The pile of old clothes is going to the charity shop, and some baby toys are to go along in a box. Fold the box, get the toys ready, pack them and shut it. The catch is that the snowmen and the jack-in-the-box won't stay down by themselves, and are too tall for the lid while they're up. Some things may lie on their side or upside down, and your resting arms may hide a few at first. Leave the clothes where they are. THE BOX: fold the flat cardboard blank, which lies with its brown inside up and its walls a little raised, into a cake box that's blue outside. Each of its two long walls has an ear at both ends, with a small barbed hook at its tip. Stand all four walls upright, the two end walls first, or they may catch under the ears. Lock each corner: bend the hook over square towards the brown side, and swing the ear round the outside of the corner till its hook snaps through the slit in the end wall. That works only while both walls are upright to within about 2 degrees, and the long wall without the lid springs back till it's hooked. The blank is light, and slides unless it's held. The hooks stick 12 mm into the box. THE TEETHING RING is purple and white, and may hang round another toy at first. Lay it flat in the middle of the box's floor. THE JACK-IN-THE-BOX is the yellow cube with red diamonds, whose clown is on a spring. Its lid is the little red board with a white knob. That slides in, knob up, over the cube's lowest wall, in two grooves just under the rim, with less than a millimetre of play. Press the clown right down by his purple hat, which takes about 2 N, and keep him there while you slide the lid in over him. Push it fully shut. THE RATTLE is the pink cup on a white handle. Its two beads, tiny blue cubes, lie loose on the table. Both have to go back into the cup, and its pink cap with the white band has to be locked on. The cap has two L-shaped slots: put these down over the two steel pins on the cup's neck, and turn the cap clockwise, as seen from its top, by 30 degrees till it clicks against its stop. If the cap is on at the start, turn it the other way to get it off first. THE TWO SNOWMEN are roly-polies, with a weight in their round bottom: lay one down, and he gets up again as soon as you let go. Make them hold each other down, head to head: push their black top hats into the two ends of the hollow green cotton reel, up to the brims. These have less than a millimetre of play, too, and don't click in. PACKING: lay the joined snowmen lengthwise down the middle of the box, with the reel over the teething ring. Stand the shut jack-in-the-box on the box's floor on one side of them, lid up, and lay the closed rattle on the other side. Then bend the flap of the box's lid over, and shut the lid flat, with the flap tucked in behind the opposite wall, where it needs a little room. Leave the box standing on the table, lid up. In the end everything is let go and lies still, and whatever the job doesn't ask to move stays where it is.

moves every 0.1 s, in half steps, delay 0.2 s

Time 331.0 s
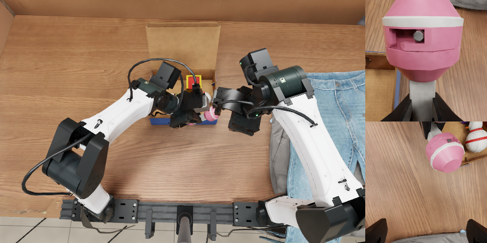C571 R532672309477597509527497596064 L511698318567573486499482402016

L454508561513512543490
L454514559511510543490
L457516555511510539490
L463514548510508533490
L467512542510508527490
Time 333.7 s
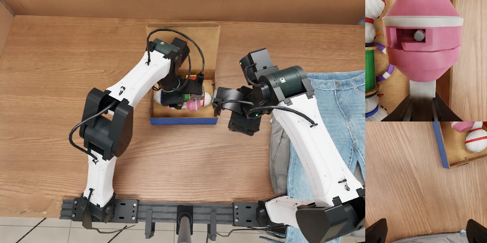C571 R532672309477597509528497596064 L496708333521596482499482402016

L489560483492502505490
L491548487494502502490
L493542486
L493540486
L493540482494500502490
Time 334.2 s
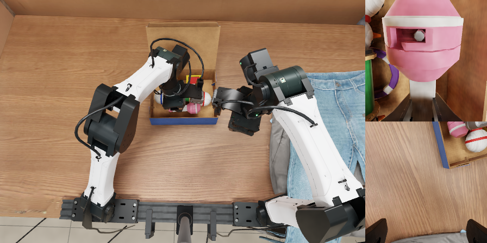C571 R532672309477597509528497596064 L496718333520596481498481402016

L493536484494500502490
L493532484
L493530484
L493530484
L493530484
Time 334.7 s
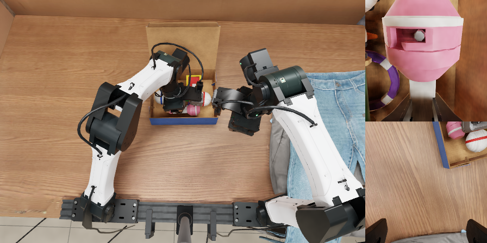C571 R532672309477597509528497596064 L496722333520596481498481402016

L493526484
L493520484
L493516484
L493514484
L493514484
